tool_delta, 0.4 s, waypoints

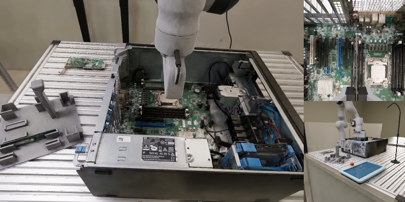R 61 321 370, 0 100 1, 1 -1 100, 3. Camera 478, 3 73 68, 100 -5 0

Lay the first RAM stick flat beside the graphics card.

R530520430500501499497
